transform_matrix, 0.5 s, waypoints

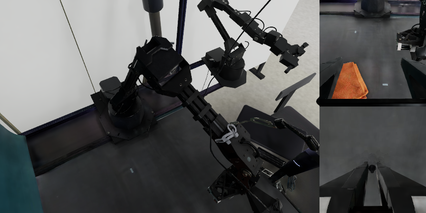R -150 -56 43, 0 -3 -100, 100 0 0, 7. L 0 182 275, 0 -98 -20, -100 0 2, 66. Camera 122 -2 712, -30 -52 -80, -86 50 0
right matrix: 0.005 1.000 0.004 -0.150 1.000 -0.005 -0.026 -0.056 -0.026 0.004 -1.000 0.043; gripper: 0.007
left matrix: 0.022 -1.000 -0.002 0.000 -0.199 -0.002 -0.980 0.182 0.980 0.022 -0.199 0.275; gripper: 0.066

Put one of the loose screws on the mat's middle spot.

right matrix: 0.003 1.000 0.004 -0.131 1.000 -0.003 -0.010 -0.005 -0.010 0.004 -1.000 0.044; gripper: 0.000
left matrix: 0.021 -1.000 -0.002 0.000 -0.198 -0.002 -0.980 0.182 0.980 0.021 -0.198 0.275
